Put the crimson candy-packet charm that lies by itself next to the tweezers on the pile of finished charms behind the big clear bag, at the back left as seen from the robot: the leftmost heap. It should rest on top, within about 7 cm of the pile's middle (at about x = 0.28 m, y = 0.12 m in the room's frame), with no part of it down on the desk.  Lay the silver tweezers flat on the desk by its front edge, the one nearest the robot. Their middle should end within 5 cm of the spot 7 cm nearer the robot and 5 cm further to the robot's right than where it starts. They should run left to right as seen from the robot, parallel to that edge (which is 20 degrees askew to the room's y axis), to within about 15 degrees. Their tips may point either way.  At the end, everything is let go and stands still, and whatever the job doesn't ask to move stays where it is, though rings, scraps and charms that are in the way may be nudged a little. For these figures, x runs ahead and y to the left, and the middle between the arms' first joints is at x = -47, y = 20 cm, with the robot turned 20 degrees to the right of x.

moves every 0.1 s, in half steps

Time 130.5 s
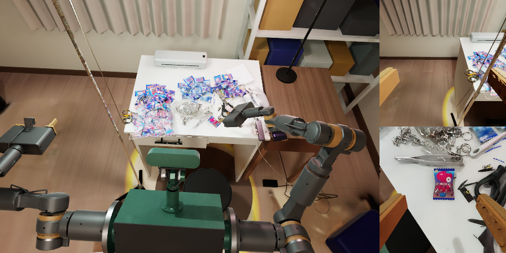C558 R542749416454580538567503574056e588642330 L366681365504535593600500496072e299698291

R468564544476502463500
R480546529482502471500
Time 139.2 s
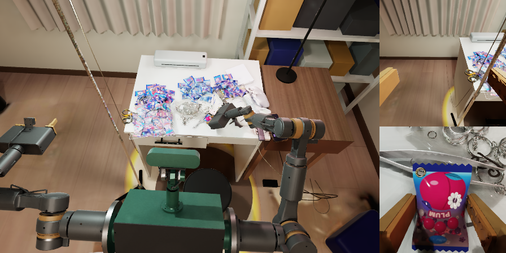C558 R528770425451581533555500583039e580660346 L366681365504535593600500496072e299698291

R500500500500500500488
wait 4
R498480500
R496458502
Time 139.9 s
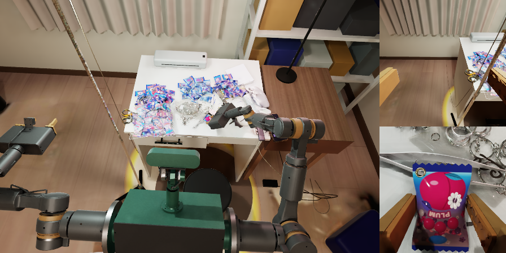C558 R527768424451581532555500584039e580659345 L366681365504535593600500496072e299698291

R494452502
R496454504
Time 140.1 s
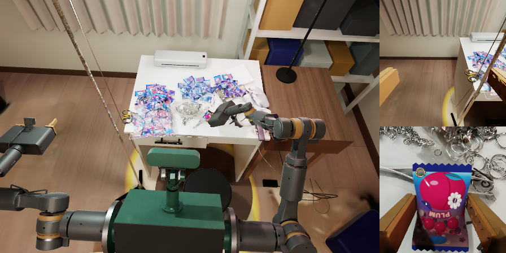C558 R526763424450581532555500584039e578656343 L366681365504535593600500496072e299698291

R498474502
R500492502
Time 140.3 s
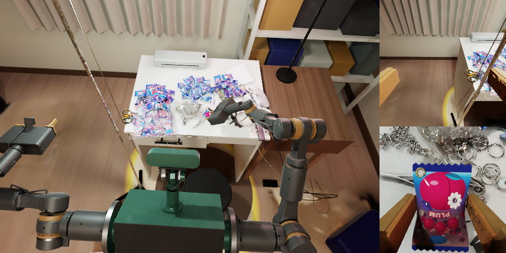C558 R526760425450581533555500584039e577655342 L366681365504535593600500496072e299698291

hold
hold
R486482505500502504490
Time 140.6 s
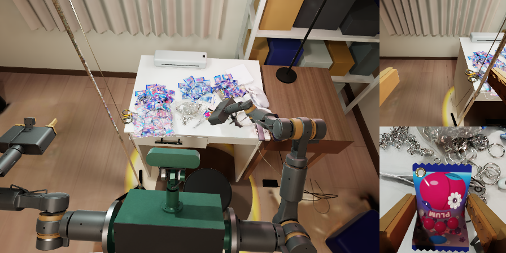C558 R526760425450580533555500583039e577655342 L366681365504535593600500496072e299698291

R472462509502504506490
R447442519504506506490
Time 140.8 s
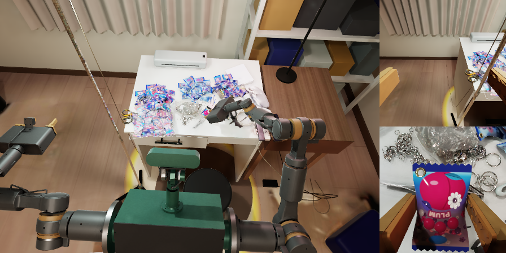C558 R522756426449579534557501582039e575654341 L366681365504535593600500496072e299698291

R425428528506506508490
R408440533509506510490
